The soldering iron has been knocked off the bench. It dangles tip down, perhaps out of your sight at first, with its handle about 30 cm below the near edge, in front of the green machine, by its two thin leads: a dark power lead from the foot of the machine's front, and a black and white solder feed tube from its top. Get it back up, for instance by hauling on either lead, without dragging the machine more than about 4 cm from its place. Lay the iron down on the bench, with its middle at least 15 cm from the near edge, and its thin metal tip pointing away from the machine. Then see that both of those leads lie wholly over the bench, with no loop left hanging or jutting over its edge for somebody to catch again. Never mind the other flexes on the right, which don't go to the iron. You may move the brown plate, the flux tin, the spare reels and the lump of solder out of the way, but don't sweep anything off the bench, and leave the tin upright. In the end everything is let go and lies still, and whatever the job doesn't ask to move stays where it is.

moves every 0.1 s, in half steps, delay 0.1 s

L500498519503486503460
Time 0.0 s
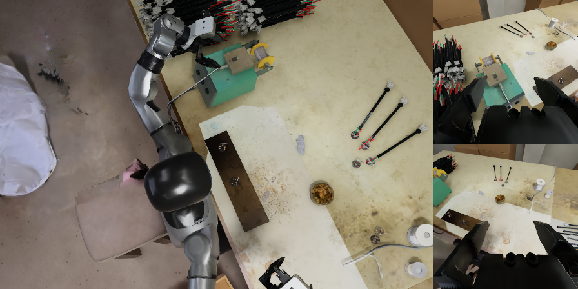C573 R543726240556559557570502429081e488722208 L499730387580559491492496400082e445721355

L501496538507474504460
L498492568515452507467
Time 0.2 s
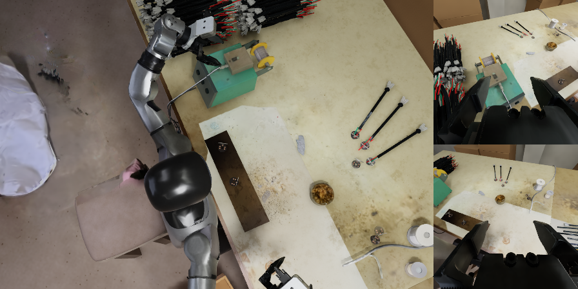C573 R543726240556559557570502429081e488722208 L499730389580560495497496400049e446721355

L492486586520438508487
L487486595525430508500
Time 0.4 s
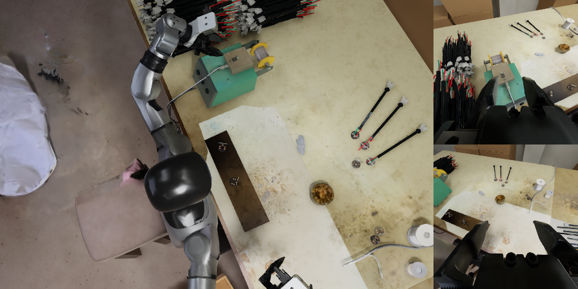C573 R543726240556559557570502429081e488722208 L500730395577563510513501401036e449722357

L481482597527426506500
L472482592530428503500
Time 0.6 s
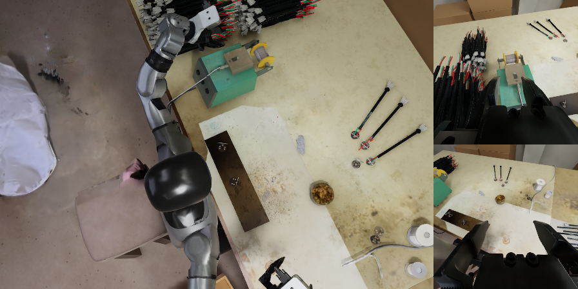C573 R543726240556559557570502429081e488722208 L499729403572562530532508406036e452723359

L463490591532426506500
L451496583534428504500
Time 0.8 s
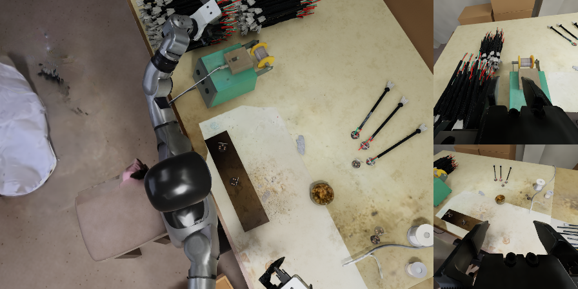C573 R543726240556559557570502429081e488722208 L497729410565561546548514413036e454725360

L457494572535434501500
L445488563540438493500
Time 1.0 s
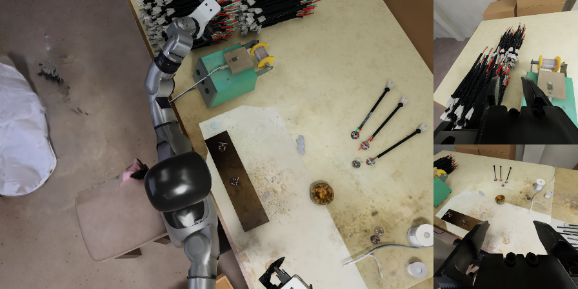C573 R543726240556559557570502429081e488722208 L492733419546558567567526430036e455729362

L436478558545438489500
L397492550550436493500
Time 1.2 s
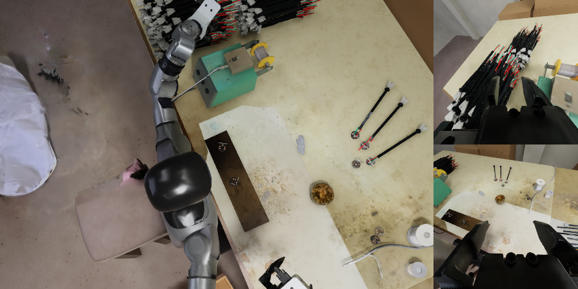C573 R543726240556559557570502429081e488722208 L489735424536551579578531445036e457735363

L375490539555438492500
L349496516550448495500
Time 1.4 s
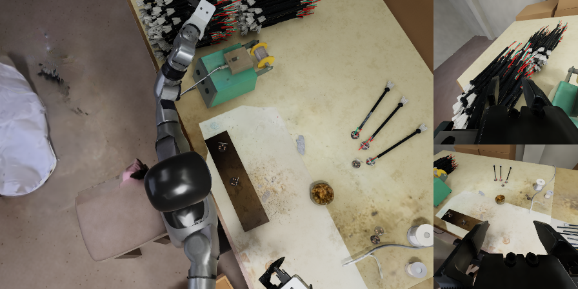C573 R543726240556559557570502429081e488722208 L483738427525544586584535458036e457742363

L341490499545460495500
L344500477532478499500
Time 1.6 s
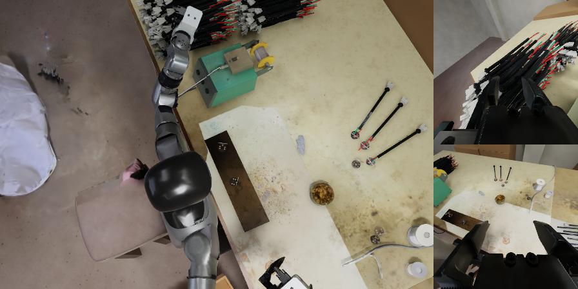C573 R543726240556559557570502429081e488722208 L466742429510532594589539478036e451753360

L352508463521492500500
L358532445503504503500
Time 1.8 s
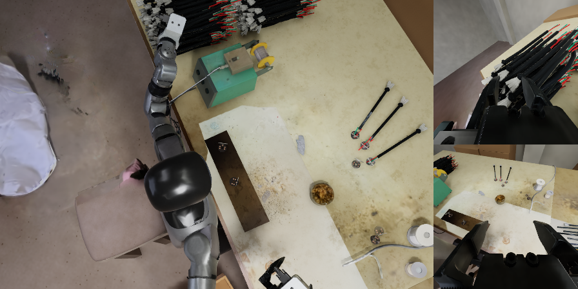C573 R543726240556559557570502429081e488722208 L458743427509526596590540481036e445758356

L365552437494512505500
L383578426483522507500
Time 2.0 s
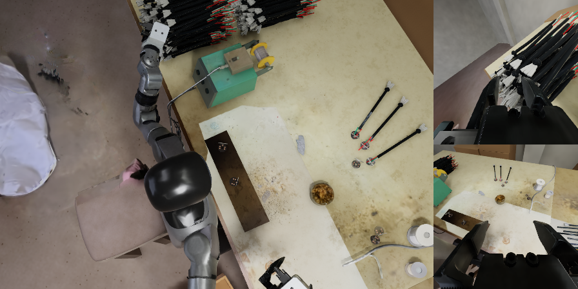C573 R543726240556559557570502429081e488722208 L443747421511525596588543478036e435763346

L403596420477532507500e428518381
L434610417474542509500e449512388
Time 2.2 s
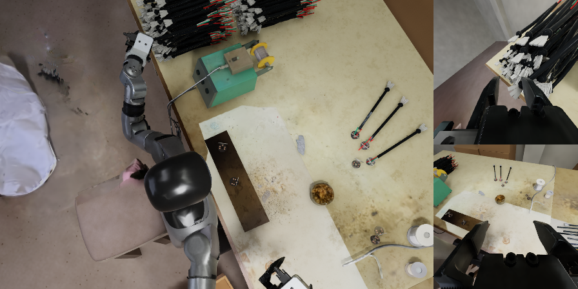C573 R543726240556559557570502429081e488722208 L431759413516537592586540469036e428765336

L466592420486552510500
L498600424489556509500
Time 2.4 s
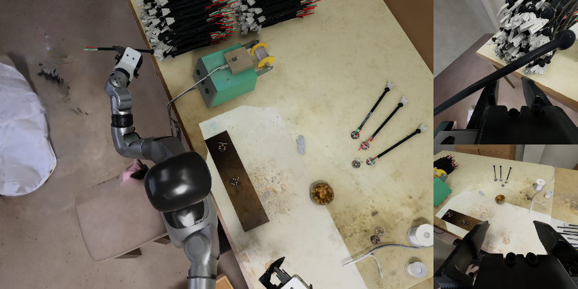C573 R543726240556559557570502429081e488722208 L427766408525541588582539459036e425766329

L510614421486554512500
L526622422486552512500
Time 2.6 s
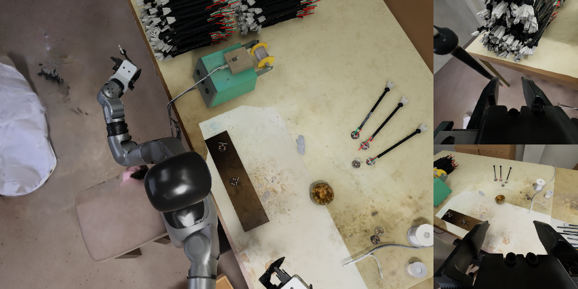C573 R543726240556559557570502429081e488722208 L427776401537545581575537445036e425768322

L530626423487550515500
L536628423489544515500
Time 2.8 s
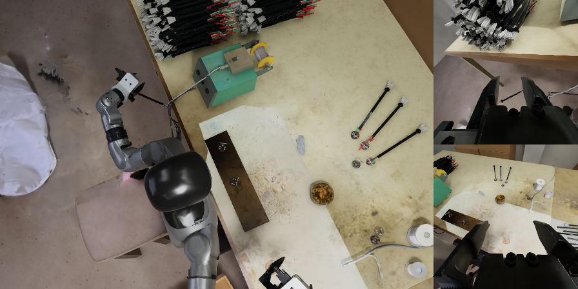C573 R543726240556559557570502429081e488722208 L430790393550550571563535431036e426770318

L541630423489542515500
L543630421491538516500
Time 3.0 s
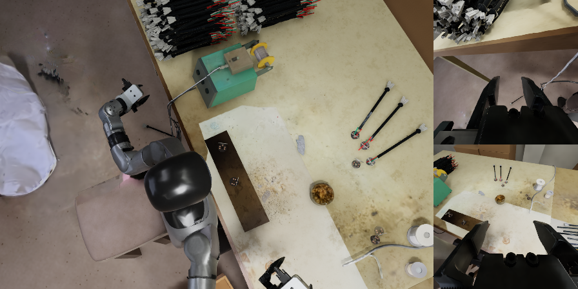C573 R543726240556559557570502429081e488722208 L432799388555553565556534425036e428772317

L545628422491534514500
L540616426493526515500
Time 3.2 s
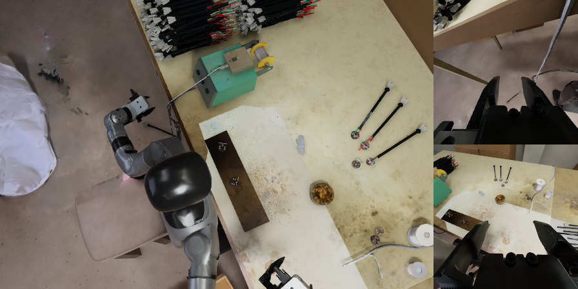C573 R543726240556559557570502429081e488722208 L438813380560557556546533417036e431775317

L535602433496522513500
L525578447498516514500
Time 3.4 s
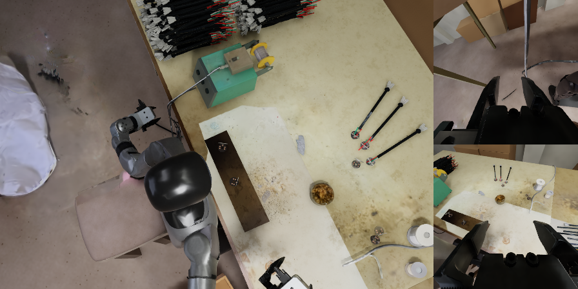C573 R543726240556559557570502429081e488722208 L440820376561559553541533415036e432776317

L520562456496514511500
L511538470500510508500
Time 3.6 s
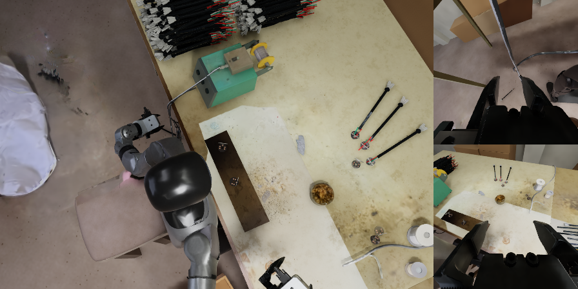C573 R543726240556559557570502429081e488722208 L443827372561561551538534414036e434777318

L507528477498508506500
L502512486499506504500
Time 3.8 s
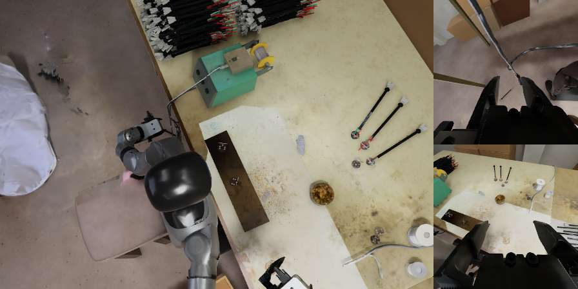C573 R543726240556559557570502429081e488722208 L444830370561562549536534413036e434777319

L500504492499506504500
L499500496
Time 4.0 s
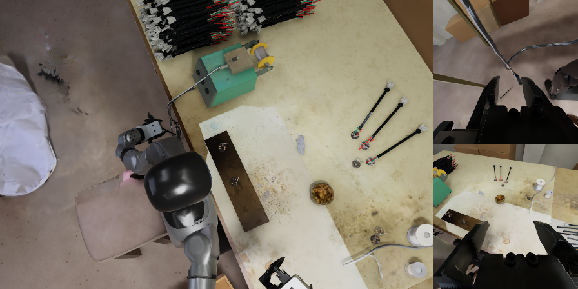C573 R543726240556559557570502429081e488722208 L444831369561562549535534413036e434777319

L499500496
L497500495
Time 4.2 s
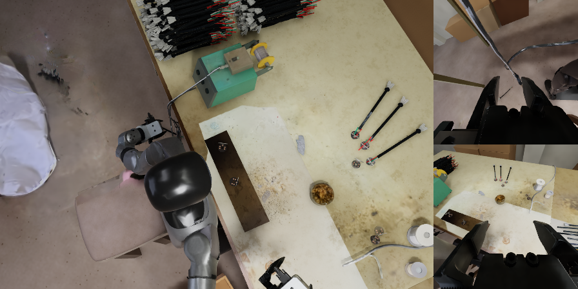C573 R543726240556559557570502429081e488722208 L444831369561562548535534413036e434777319

L497498497
L497498497
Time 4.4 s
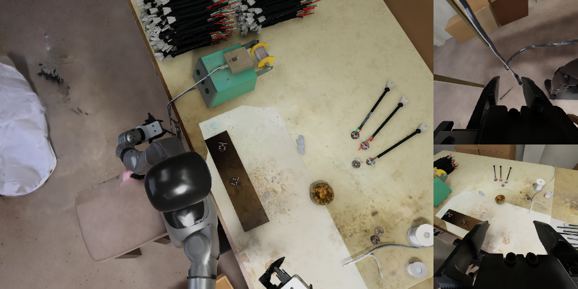C573 R543726240556559557570502429081e488722208 L444831368562562548534534412036e434777319

hold
hold
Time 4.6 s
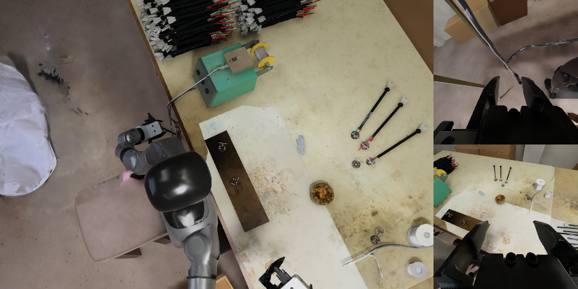C573 R543726240556559557570502429081e488722208 L444831368562563548533534412036e434777319

hold
hold
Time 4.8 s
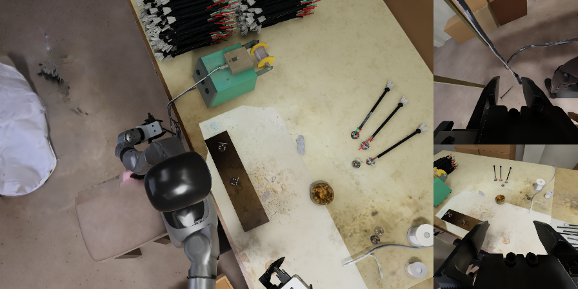C573 R543726240556559557570502429081e488722208 L444831368562563547533534412036e434777319

hold
hold
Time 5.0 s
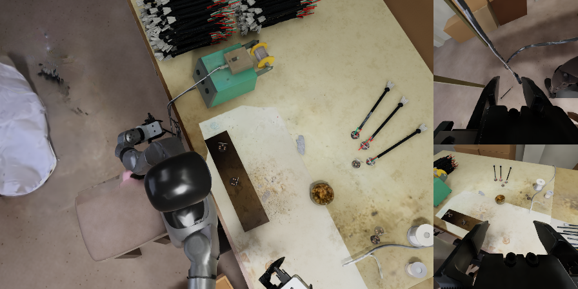C573 R543726240556559557570502429081e488722208 L444831368561563547533534412036e434777319

hold
hold
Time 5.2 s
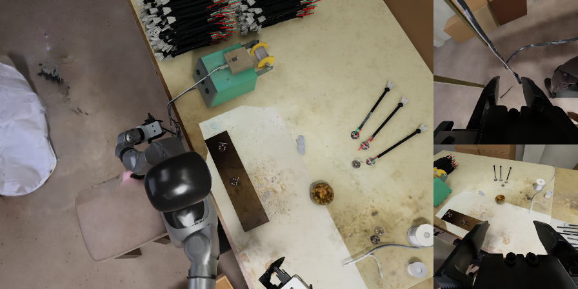C573 R543726240556559557570502429081e488722208 L444831368561563547533534412036e434777319

hold
hold
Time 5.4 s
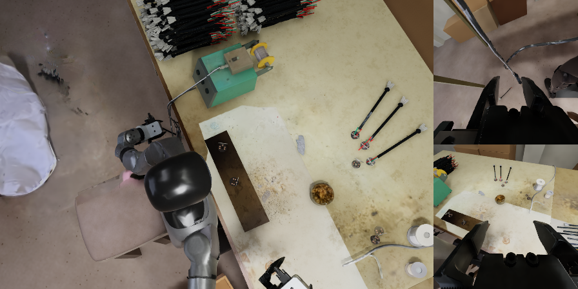C573 R543726240556559557570502429081e488722208 L444831368561563547533534412036e434777319

hold
hold
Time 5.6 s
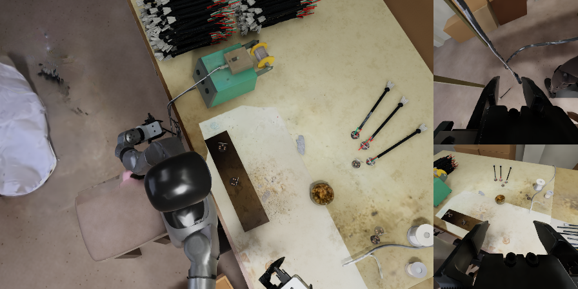C573 R543726240556559557570502429081e488722208 L444831368561563547533534412036e434777319

hold
hold
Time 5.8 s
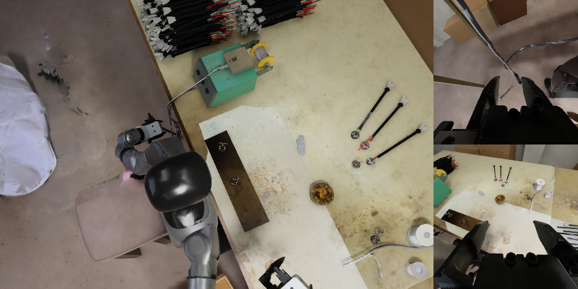C573 R543726240556559557570502429081e488722208 L444831368561563547533534412036e434777319

hold
hold
